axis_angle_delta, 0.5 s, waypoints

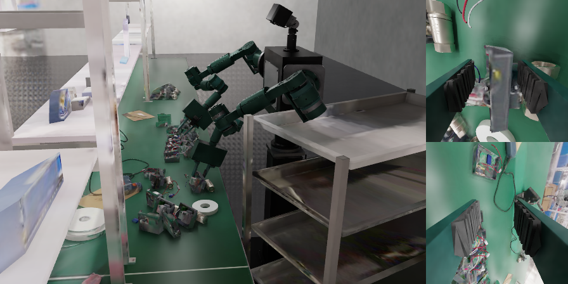R 417 -263 213, 70 -2 -71, 71 -3 70, 34. L 354 -32 65, 40 0 -92, -90 -17 -39, 45. Camera 473 1775 891, -10 -93 -34, -99 10 0

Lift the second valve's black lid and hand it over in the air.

right position: 0.2 -0.3 0.0; rotation: 0.46 -0.59 -0.66 0.3; gripper: 3.3
left position: -0.9 0.8 5.7; rotation: 0.51 -0.82 0.25 0.1; gripper: 4.6
